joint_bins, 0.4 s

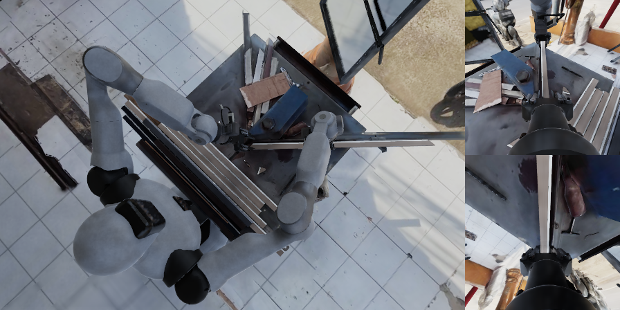R joints -138 -80 81 45 6 14 -68, 734 -211 55, 30 -26 -92, 66 75 0, 28. L joints 114 51 -74 -123 -126 15 -26, 472 16 107, 49 -43 -76, -66 -75 0, 42. Camera 222 -126 1219, 13 15 -98, 74 -67 0

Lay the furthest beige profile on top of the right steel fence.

120 122 132 107 127 136 123 0 122 122 130 119 127 130 126 119
